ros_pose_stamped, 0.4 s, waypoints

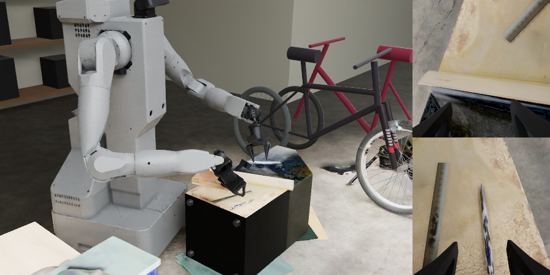R 532 -60 69, 27 50 -82, 81 -58 -9, 49. L 559 183 127, 28 -35 -89, -96 -7 -27, 59. Camera 984 -1645 908, -33 88 -34, 94 35 0
right_pose: {position: {x: 0.5321, y: -0.0599, z: 0.0695}, orientation: {x: -0.854, y: -0.425, z: -0.246, w: 0.172}}
right_gripper: {position: 0.0488}
left_pose: {position: {x: 0.5589, y: 0.1831, z: 0.1265}, orientation: {x: 0.696, y: -0.680, z: 0.228, w: 0.031}}
left_gripper: {position: 0.0589}

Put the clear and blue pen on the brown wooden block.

right_pose: {position: {x: 0.5441, y: -0.0442, z: 0.0490}, orientation: {x: -0.843, y: -0.468, z: -0.206, w: 0.169}}
right_gripper: {position: 0.0432}
left_pose: {position: {x: 0.5740, y: 0.1757, z: 0.1134}, orientation: {x: 0.655, y: -0.731, z: 0.190, w: 0.025}}
left_gripper: {position: 0.0585}
